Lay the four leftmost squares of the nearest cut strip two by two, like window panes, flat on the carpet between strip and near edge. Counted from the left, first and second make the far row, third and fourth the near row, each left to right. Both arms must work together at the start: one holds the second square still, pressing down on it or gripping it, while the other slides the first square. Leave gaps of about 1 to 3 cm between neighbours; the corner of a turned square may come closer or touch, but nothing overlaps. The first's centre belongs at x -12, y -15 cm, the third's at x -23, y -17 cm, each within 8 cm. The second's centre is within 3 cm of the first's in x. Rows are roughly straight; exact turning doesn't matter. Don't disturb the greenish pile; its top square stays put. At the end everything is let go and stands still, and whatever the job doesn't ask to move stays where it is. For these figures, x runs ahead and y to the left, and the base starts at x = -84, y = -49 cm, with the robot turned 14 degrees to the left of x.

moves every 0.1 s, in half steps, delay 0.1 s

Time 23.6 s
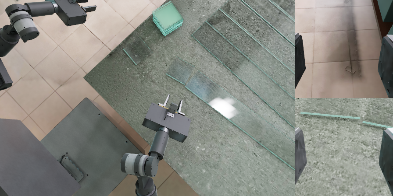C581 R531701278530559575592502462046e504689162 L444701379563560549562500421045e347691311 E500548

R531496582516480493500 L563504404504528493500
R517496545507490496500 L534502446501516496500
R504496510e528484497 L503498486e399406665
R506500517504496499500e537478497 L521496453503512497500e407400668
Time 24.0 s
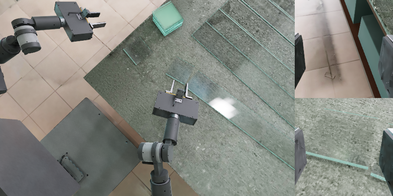C581 R536702292523551582596501472046e513684164 L454701363573557539549497413045e344691310 E500548

R513500533507490496500 L540504415508526497500e463442585
R508498520504494499500 L553502405507530496500
R503498503 L558498403504528493500
L553500411503524492500
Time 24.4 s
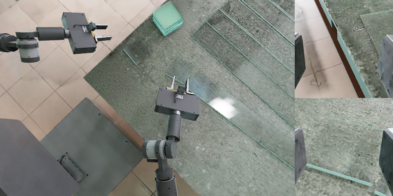C581 R536701296520548585597501476046e518681164 L463702346580553528533499406045e336681327 E500548

Re517488497 L547498422503522492500
Re520486497 L534498444503516494500
L524498462501510499500
L513500482
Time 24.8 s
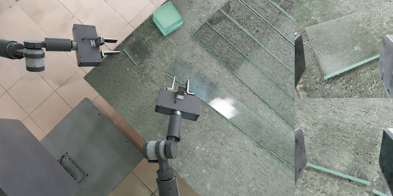C581 R537702296521549585597500476046e520680164 L472702331586549517519500402045e340683325 E500548

L503498497
hold
hold
hold
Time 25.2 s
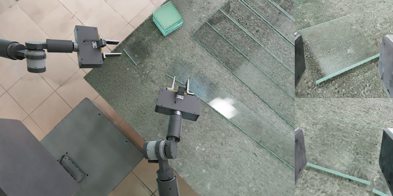C581 R537702296521549585597501476046e520680164 L473702330586549516518500402045e342683325 E500548

hold
hold
R504508518 L518508504
R508516537 L537518511
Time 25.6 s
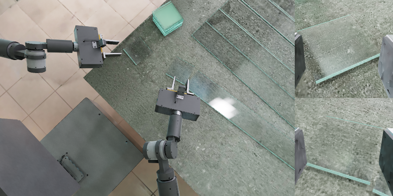C581 R538702297521548585597500476046e520679166 L474703331586549516518500402045e344683325 E500548

R514530557 L558530522
R518542572 L572542527
R515544567 L568542523
R512542558 L559542520
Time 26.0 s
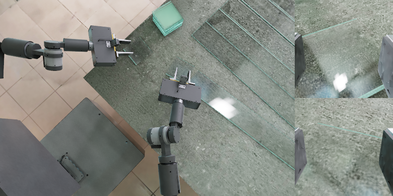C581 R541711310521548585597500476046e518677176 L488712335586549516518500402045e353684324 E500548

R505536540 L541536513
R501528524 L523530506e518508479
R500522511 L510522501e509510480
R500516503 L503516500
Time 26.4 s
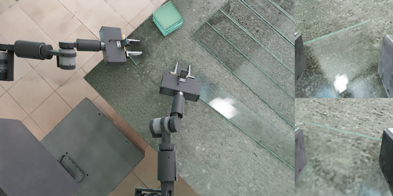C581 R542718316520548585597501476046e514674184 L494718338586548516518501402045e360684321 E500548

R500514500 L500512500
R500510500 L500510500
R500504500 L500504500
hold
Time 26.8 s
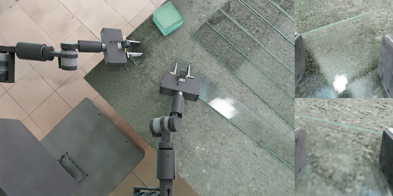C581 R542720317520548585597501476046e513675185 L494720338586548516518500402045e360685320 E500548

hold
hold
R500504500 L500504500
R500508500 L500508500
R500504500 L500504500
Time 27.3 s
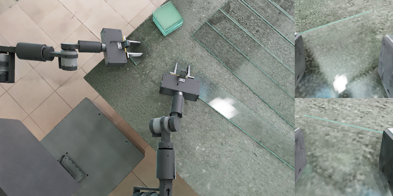C581 R542720317520548585597500477046e513675185 L494721338586548516518500402045e360685320 E500548

hold
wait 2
R499502499 L500502500
R500504500 L500504500
hold
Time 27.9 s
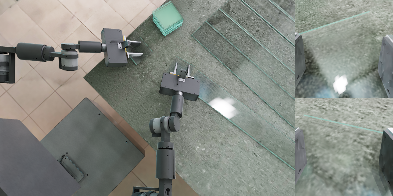C581 R542720317520547586597500477046e512675185 L495721338587548516518500402045e360685319 E500548

hold
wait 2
L501500493
L504500484
L507502473
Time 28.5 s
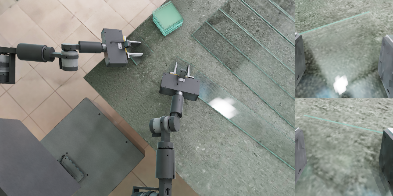C581 R542720317520547586597500477046e512675185 L495721337587547516518500402045e360686318 E500548

L509502466500498500500
L507500465
L507502465
L510502465500498500500
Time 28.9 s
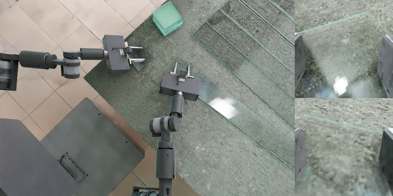C581 R542720317520547586597500477046e512675185 L497721329587547517519500402045e363689311 E500548

L510500465
L507502465
L507500465500498500500
L510500465
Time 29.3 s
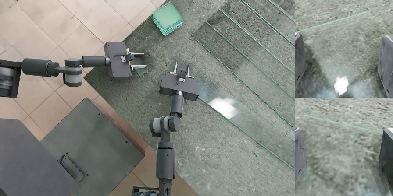C581 R542720317520547586597500477046e512675185 L499721323586547518520500402045e365691305 E500548

L510502465
L509500463499498501500
L507500465
L509502466
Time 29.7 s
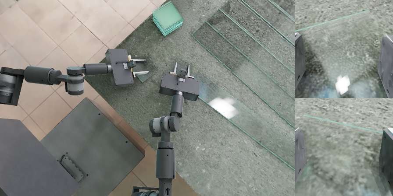C581 R542720317520547586597500477046e512675185 L501721314586547519522500402045e367692297 E500548

L509502466500498500500
L509500463
L509500463500498500500e510498490
L507500473e508498500
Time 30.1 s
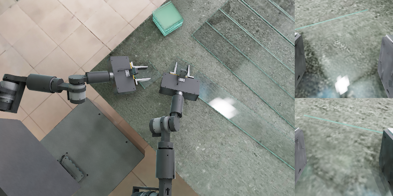C581 R542720317520547586597500477046e512675185 L503721307586547520523500403045e369693291 E500548

L506500480
L501502490
hold
hold
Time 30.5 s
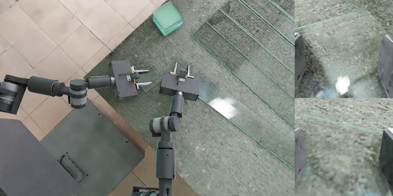C581 R542720317520547586597500477046e513675185 L504721304586547520523500403045e370692291 E500548

hold
R501488499 L500486500
R501474499 L500472500
R517468477500504500500 L486468517
R533466459 L473466532
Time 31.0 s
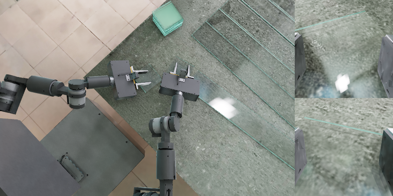C581 R543717315521548585597501475046e515675181 L502717304585548520523500403045e368692293 E500548

R560476430499508499500 L452464554499498499540
R578482408499512499500 L437460570499498499540
R574490413499510499500 L433464577500500500515
R565492421500508500500 L432466579
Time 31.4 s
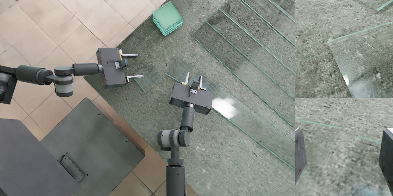C581 R555713301526548583595500470046e522677170 L492710316585548520524499403085e361692302 E500548

R548496441500506500500 L437472570
R533498459 L446476562
R516498482 L460482545
R504498496 L472488531
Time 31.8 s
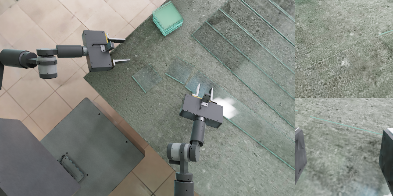C581 R565712289530549582594500466046e526677160 L479705330585548520524499403085e349689315 E500548

L487492516
L499498504
hold
hold
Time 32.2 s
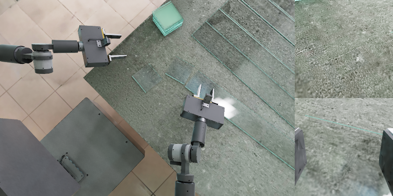C581 R566712289530549582594500466046e526676160 L477704333585548520523500403085e346688318 E500548

R504510521
R507520544
R504524550
R504526550
R504524533
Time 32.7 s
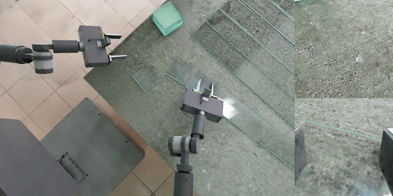C581 R567717297530549582594500466046e524676167 L477704333585548520523500403085e346688318 E500548

R500518517
R499514507
R500510503
R500506500
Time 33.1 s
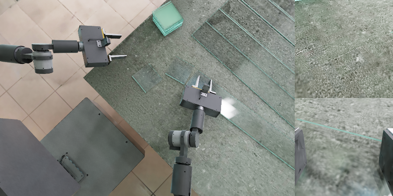C581 R567720301529548583594500467046e522675173 L477704333585548520523500403085e346688318 E500548

hold
hold
hold
R493502490
R485506479
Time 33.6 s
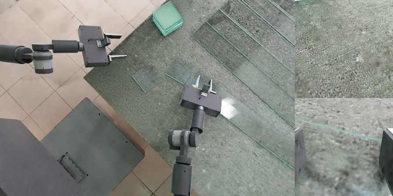C581 R566720301529548583594500467046e522676172 L477704333585548520523500403085e346688318 E500548

R476506467
R472504460
R470506456
R469504455
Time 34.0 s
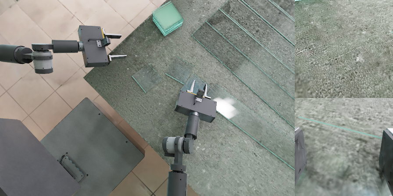C581 R559720293529547583594500467046e519681163 L476704333585548520523500403085e346688318 E500548

R468504456
R469504457
R468504459
R466504457
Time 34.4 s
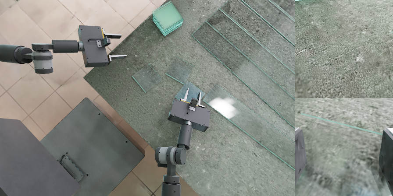C581 R553720285529547583594500467046e516685155 L477704333585548520523500403085e346688318 E500548

R465502462
R462502464
R459502470499506501500
R461502474499508501500
